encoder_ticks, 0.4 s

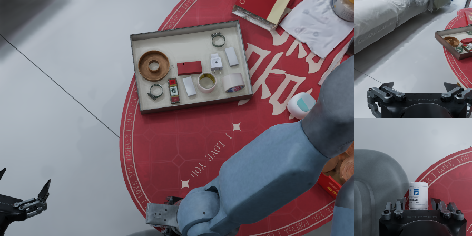R joints -140 -79 74 128 106 -25 34, 196 33 25, 2 26 -97, 99 -11 0, 53. L joints 108 -79 -72 -135 -16 35 41, 299 330 129, 77 -22 -59, -25 -97 3, 104. Camera 163 4 1101, 25 -1 -97, -2 -100 0
453,1153,2889,3507,3257,1765,2433,53,3273,1152,1231,516,1867,2446,2520,104

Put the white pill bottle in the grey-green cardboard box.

439,1148,2889,3496,3253,1765,2438,12,3273,1152,1231,516,1867,2446,2520,104
